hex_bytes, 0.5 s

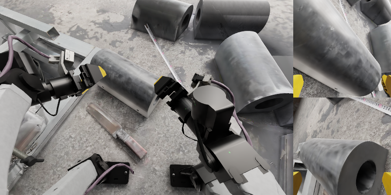R 71 377 205, -34 44 83, 64 76 -14, 94. L -179 364 242, 63 51 59, 68 -73 -10, 94. Camera 559, -1 91 42, 100 2 0

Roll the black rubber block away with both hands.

74A83A87D9218BF95B0007B776E86C68688F745000
